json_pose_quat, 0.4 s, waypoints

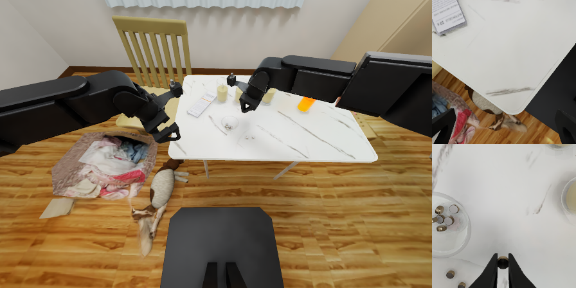R 611 -89 61, 9 18 -98, 87 -50 -1, 10. L 484 171 121, 19 -28 -94, -82 -57 0, 99. Base. Camera 218 24 468, 50 0 -87, 0 -100 0
{"right": {"position": [0.611, -0.089, 0.061], "rotation": [0.055, -0.861, -0.498, -0.087], "gripper": 0.010}, "left": {"position": [0.484, 0.171, 0.121], "rotation": [0.079, 0.872, -0.458, 0.152], "gripper": 0.099}, "base": [0.000, 0.000, 0.000]}

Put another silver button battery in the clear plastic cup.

{"right": {"position": [0.589, -0.060, 0.072], "rotation": [0.056, -0.858, -0.503, -0.089], "gripper": 0.004}}
